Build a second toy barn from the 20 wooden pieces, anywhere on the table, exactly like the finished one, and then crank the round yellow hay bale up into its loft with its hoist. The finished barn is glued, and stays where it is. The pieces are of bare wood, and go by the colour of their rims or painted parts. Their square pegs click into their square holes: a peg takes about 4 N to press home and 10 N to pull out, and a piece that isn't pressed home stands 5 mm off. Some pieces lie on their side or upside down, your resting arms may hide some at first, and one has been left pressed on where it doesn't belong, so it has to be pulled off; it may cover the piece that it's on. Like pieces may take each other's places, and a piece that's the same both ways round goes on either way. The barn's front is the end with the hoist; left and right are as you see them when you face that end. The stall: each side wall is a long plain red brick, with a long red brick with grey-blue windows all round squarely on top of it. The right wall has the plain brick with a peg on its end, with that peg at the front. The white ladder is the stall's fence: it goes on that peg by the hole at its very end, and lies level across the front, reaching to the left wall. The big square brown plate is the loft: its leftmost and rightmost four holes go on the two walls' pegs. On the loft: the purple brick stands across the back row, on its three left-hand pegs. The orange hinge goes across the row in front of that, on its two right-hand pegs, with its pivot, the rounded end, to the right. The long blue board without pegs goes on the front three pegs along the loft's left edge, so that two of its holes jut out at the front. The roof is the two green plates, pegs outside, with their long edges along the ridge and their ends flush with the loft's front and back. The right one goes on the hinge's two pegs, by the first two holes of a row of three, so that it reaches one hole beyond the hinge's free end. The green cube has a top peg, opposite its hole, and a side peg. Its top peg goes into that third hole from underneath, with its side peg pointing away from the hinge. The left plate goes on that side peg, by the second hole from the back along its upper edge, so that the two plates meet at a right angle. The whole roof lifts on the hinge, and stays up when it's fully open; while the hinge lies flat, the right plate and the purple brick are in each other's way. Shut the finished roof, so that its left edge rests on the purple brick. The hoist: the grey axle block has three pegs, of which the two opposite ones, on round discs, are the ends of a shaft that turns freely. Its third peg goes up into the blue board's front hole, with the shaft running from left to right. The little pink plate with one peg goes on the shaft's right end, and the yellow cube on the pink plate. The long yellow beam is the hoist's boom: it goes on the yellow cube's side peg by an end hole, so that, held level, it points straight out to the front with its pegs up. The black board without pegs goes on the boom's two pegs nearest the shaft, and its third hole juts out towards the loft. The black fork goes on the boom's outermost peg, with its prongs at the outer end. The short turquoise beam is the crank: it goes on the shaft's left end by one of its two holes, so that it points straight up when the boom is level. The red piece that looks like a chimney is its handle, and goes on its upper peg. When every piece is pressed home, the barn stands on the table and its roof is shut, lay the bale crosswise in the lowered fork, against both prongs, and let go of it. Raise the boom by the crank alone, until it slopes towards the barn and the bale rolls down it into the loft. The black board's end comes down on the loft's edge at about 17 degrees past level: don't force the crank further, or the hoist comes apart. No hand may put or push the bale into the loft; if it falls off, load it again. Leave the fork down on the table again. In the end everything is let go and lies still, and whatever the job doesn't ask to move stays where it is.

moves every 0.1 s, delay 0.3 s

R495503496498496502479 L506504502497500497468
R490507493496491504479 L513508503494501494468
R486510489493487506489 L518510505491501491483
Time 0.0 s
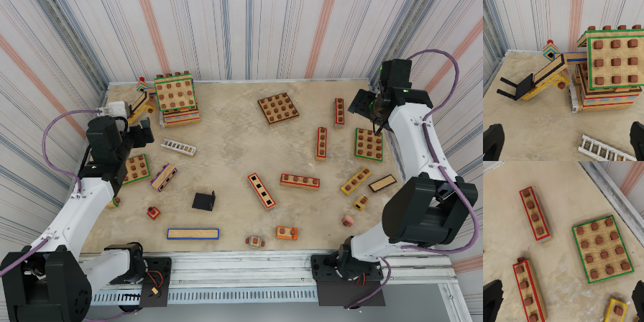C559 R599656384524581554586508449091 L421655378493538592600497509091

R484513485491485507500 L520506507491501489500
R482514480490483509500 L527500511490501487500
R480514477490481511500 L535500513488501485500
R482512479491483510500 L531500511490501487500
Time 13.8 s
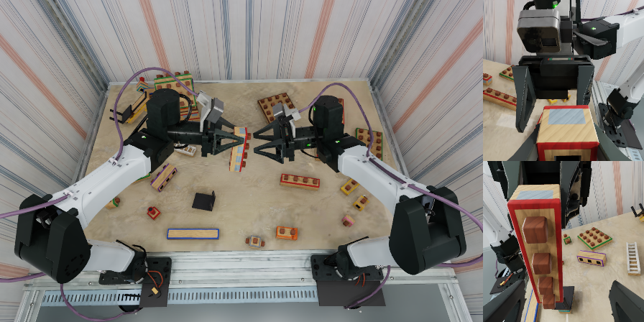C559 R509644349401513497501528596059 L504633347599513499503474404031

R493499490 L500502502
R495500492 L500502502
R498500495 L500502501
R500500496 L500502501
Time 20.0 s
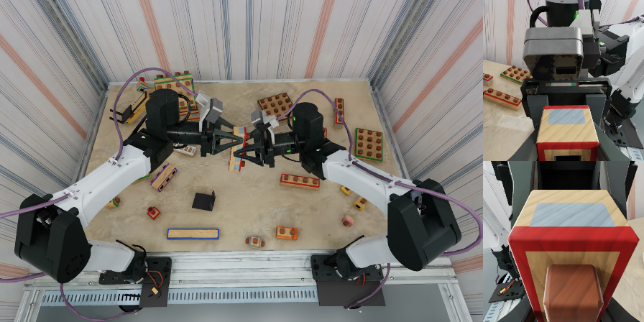C559 R496644344401512494497527596031 L503633347599513500503473404031

R500498500 L500499500500500500513
R500498500 L500500500500500500512
R501505498497500498490
R501511497494500497490
R501511496494500497490
R502517504493504493490 L493500498499501500500
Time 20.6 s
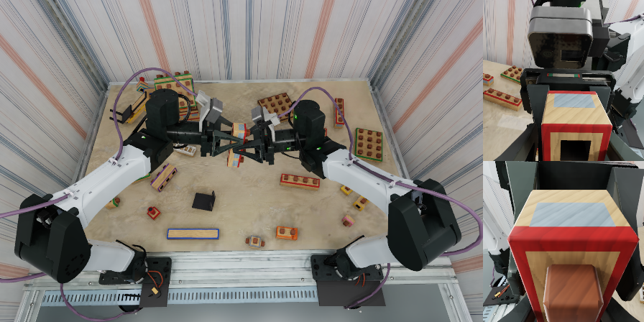C559 R496641345401510494497521598031 L503633348599513500504473404043

R503523512493507490490 L486501497
R504526519493511487490 L480501494498502501500
R503525525495513486490 L475501492497504501500
R505527530496514484490 L468499496497500502500
R507529532496515482490 L462499501496497503500
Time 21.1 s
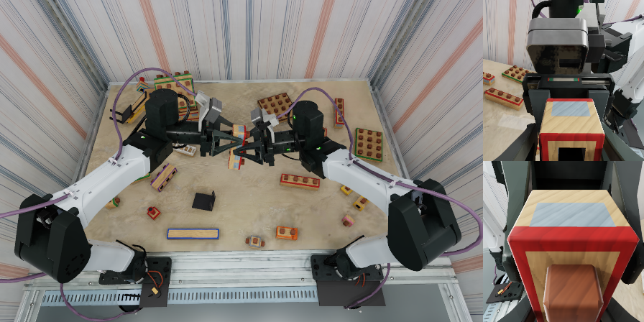C559 R496644345401515496500526597031 L501635349599514502506472404043

R508529531497515482490 L462498504496495504500
R512530530497515480490 L464499508495492505500
R514531527498514479490 L466498511495490505500
R514528523498512481490 L472495510496491504500
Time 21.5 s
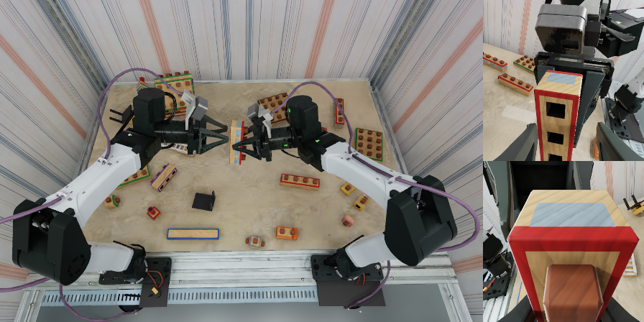C559 R496647352403525505512527596031 L492637352598518507513468406043

R518529521498511479490 L469497511495488505500
R520530519498510477490 L466498513495487507500
R519526516498508479490 L470497510496488506500
R522528513498507478490 L467498509495488507527
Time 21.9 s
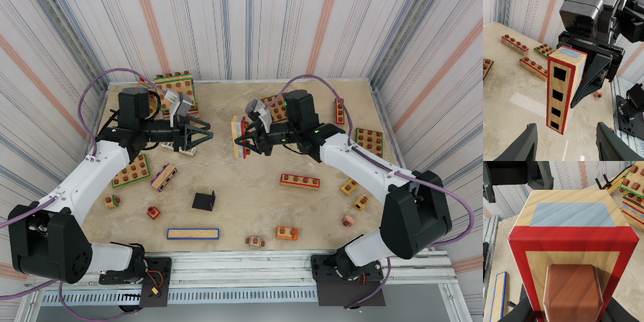C559 R499653360410541517528524593031 L481641358595525518527460412043

R526530511497507476490 L464502507494487508527
R523527509497506479490 L469499505495489506514
R526528507497505477490 L466501503494488507500
R529529505497504476490 L464502500492488507500
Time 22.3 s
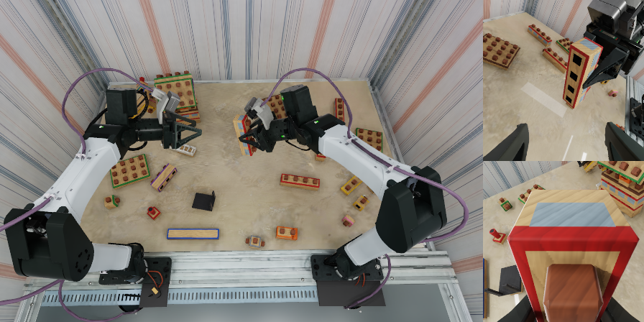C559 R503657364420556523538517591031 L471644362590533529542456421069

R526526504497503479490 L468499500494490506500
R529528503497502477490 L465499497492489507500
R532530501496502475490 L463502493490489507500
R528526501496501478490 L468501493492491506500
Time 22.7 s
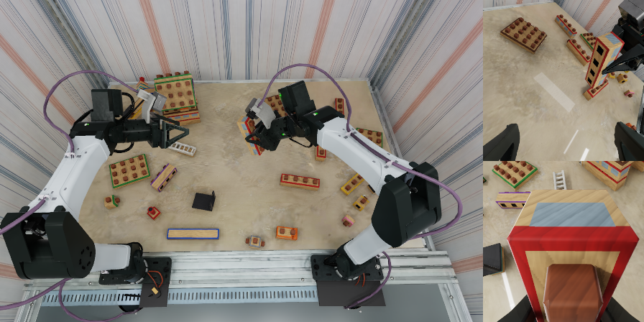C559 R508662367432569525544510589031 L459647365582542538556453432069

R532529499496500477490 L466503489490490506500
R535532497495499476490 L465505485488490506500
R531528497496499478490 L470502486490491505500
R534530495495499477490 L469501483488491504500
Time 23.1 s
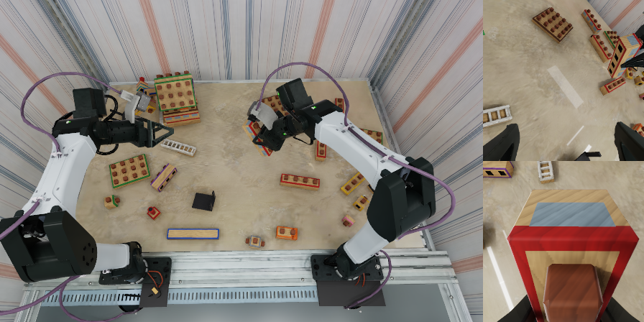C559 R513666368444579525546504589031 L450649365575550543566451443069

R537530493494498475490 L469502478486491504500
R533526493494498478490 L473500480488492503500
R537527491493496476490 L472499480489492503500
R541528489492495474490 L472498481490492502500
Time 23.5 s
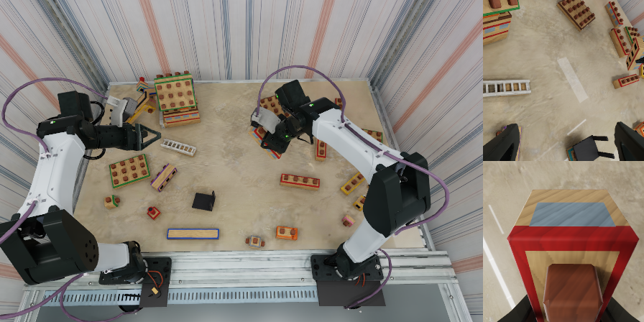C559 R521673368460589523545497589031 L438652361565560546576449459069

R545528486490494471490 L479496485493494501500
R548528484489493469490 L490495489495497500500
R550525482488491469490 L501496492497501499500
R551522480487490469490 L502494494
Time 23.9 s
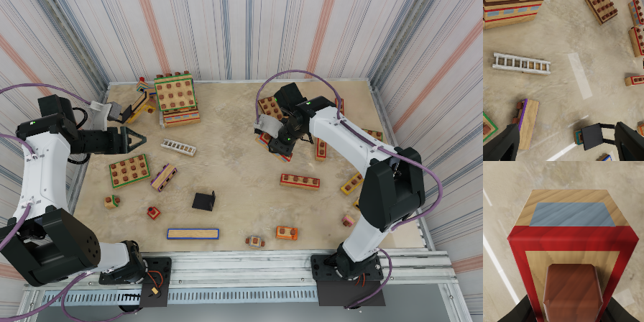C559 R528679367476595519540492591031 L428652358557567548582450472069

R551517480486489469490 L502493495
R549514480486489471490 L502493496
R541510481487491476490 L502494497
R539507481487492478490 L501496498
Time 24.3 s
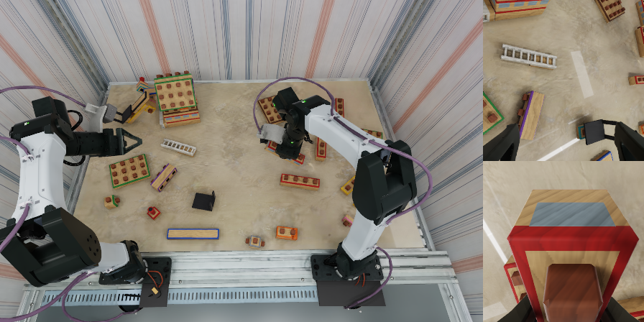C559 R537685365495599513532490594031 L428653357557568546582449474069

R536505482488493479490 L501498498
R534505483488493480490
R529505483489494483490 L501498500
R524506485490496486490 L501498501
